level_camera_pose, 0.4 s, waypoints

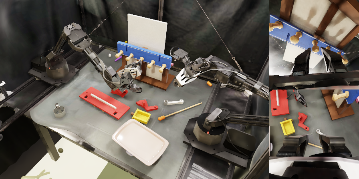R 197 641 745, -39 82 43, 72 -2 70, 24. L 18 694 983, 49 -1 87, -74 53 42, 32. Camera 855, 0 68 74, 100 0 0
R549660436461582543572498570024 L504674496549499587426553542032

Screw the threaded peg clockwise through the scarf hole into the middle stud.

R549660436461581543572498570025 L501668489547501588430562537033
